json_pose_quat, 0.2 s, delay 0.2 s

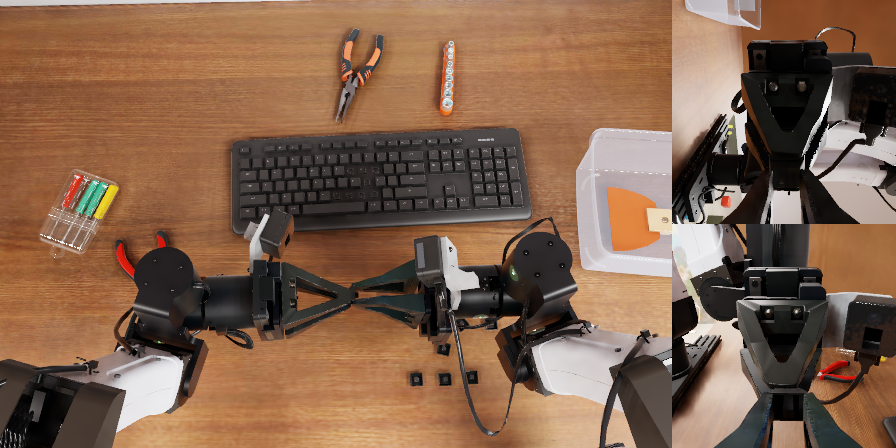R 219 -8 185, 0 100 -1, 100 0 -2, 16. L 215 17 186, 0 -100 -1, 3 -1 100, 15. Camera 27 35 897, 36 -2 -93, -3 -100 1
{"right": {"position": [0.219, -0.008, 0.185], "rotation": [0.503, -0.508, -0.497, -0.492], "gripper": 0.016}, "left": {"position": [0.215, 0.017, 0.186], "rotation": [0.704, 0.710, 0.010, -0.009], "gripper": 0.015}}

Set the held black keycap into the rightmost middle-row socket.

{"right": {"position": [0.220, -0.008, 0.186], "rotation": [0.502, -0.509, -0.495, -0.494], "gripper": 0.029}, "left": {"position": [0.217, 0.017, 0.187], "rotation": [0.705, 0.710, 0.011, -0.005], "gripper": 0.012}}
